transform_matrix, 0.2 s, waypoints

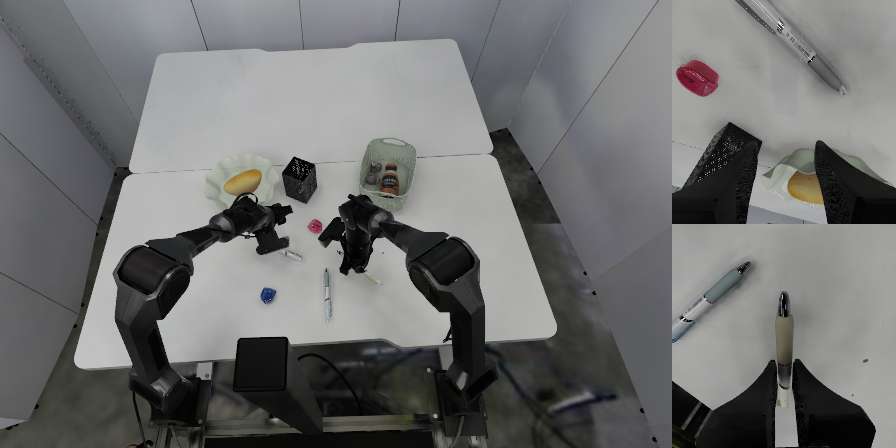R 296 -104 61, -11 -5 -99, 83 -56 -7, 10. L 423 126 85, 48 -5 -87, -24 95 -19, 46. Camera -124 -49 963, 52 0 -86, -2 -100 -1
right matrix: 0.548 0.829 -0.113 0.296 0.830 -0.556 -0.047 -0.104 -0.102 -0.068 -0.992 0.061; gripper: 0.010
left matrix: -0.840 -0.244 0.484 0.423 -0.303 0.952 -0.046 0.126 -0.449 -0.186 -0.874 0.085; gripper: 0.046

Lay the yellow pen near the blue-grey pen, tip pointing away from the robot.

right matrix: 0.718 0.671 -0.182 0.280 0.678 -0.734 -0.031 -0.110 -0.155 -0.102 -0.983 0.052; gripper: 0.000
left matrix: -0.868 -0.255 0.426 0.416 -0.282 0.959 -0.001 0.118 -0.409 -0.121 -0.905 0.070
